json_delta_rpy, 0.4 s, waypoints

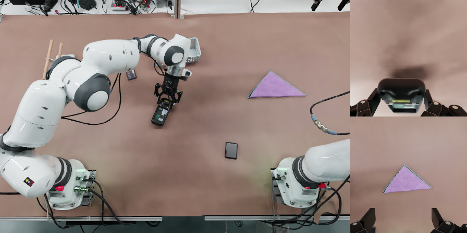R 538 -532 454, -10 -3 -99, -3 -100 3, 88. L 345 80 36, -63 25 -74, -36 -93 -1, 70. Camera -98 28 1036, 35 0 -94, -1 -100 0

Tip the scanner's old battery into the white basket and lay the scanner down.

{"left": {"position": {"x": -5.2, "y": 0.2, "z": -19.8}, "rotation": {"roll": 0.4, "pitch": 3.4, "yaw": 4.1}, "grip": 0.33}}
